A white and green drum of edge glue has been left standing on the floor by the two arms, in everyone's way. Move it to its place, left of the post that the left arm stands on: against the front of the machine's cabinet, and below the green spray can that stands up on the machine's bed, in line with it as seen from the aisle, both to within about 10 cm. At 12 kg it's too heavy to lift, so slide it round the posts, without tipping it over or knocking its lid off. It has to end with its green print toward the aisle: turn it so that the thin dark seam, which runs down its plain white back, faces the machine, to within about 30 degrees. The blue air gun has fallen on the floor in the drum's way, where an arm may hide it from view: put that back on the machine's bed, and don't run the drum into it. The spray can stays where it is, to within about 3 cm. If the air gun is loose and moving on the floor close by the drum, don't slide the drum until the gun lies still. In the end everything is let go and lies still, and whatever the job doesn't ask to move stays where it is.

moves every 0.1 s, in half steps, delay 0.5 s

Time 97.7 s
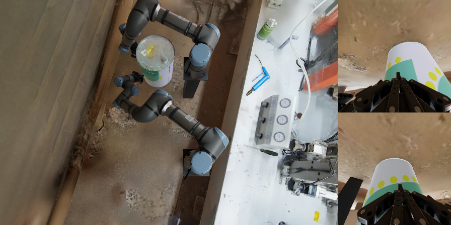C579 R447970422549576543436497577000 L444968456538575446580502560000

R505492507 L504498499
R505492507 L504498499
R505492507 L504498499
R505492507 L504498499
R505492507 L504498499
R505492507 L504498498
R505492507 L504498498
R507492507 L506498499
R509492507 L508496499
R511490509 L512496500
R515490508500502500500 L514496500
R517490510 L516494502
R519490510500504500500 L518494502
R523488509 L522494501
R525488509500506498500 L524492501500498498500
R530488510502506498500 L527492503
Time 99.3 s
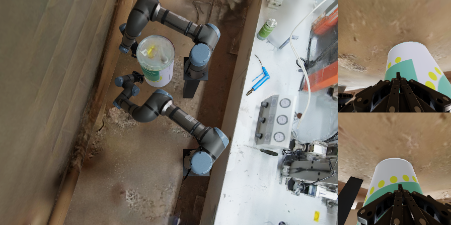C579 R447970422549576543437497577000 L445967456538575446580502560000

R532488510502506498500 L529492502
R534486510502506498500 L531492502
R536486510500506498500 L533492504500498498500
R536486512500506498500 L533490504
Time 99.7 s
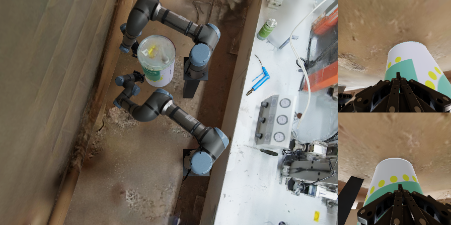C579 R449970423549576542437497578000 L446967456538575446580502560000

R536486512500506498500 L535490504502496500500
R536486512500506498500 L535490504
R537486509500506498500 L535490504
R500500500500500500500 L500500500500500500500
